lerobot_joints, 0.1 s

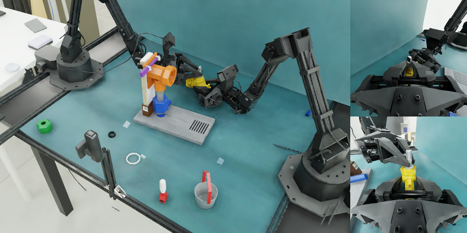R joints -26 40 33 -16 -69 7, 192 23 31, 22 97 -10, 98 -22 -1, 40. L joints 17 20 46 -20 -55 5, 192 36 84, 54 -82 -21, -83 -56 5, 13. Camera -682 -439 796, 61 40 -69, 55 -84 0
{"right_j1.pos": -26.1, "right_j2.pos": 39.8, "right_j3.pos": 33.1, "right_j4.pos": -15.8, "right_j5.pos": -68.7, "right_j6.pos": 7.1, "right_grip.pos": 58, "left_j1.pos": 17.1, "left_j2.pos": 19.9, "left_j3.pos": 46.4, "left_j4.pos": -19.8, "left_j5.pos": -55.1, "left_j6.pos": 4.8, "left_grip.pos": 19}

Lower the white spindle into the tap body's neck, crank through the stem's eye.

{"right_j1.pos": -26.0, "right_j2.pos": 39.6, "right_j3.pos": 33.3, "right_j4.pos": -16.1, "right_j5.pos": -68.3, "right_j6.pos": 7.3, "right_grip.pos": 0, "left_j1.pos": 17.1, "left_j2.pos": 19.9, "left_j3.pos": 46.4, "left_j4.pos": -19.8, "left_j5.pos": -55.0, "left_j6.pos": 4.8, "left_grip.pos": 0}
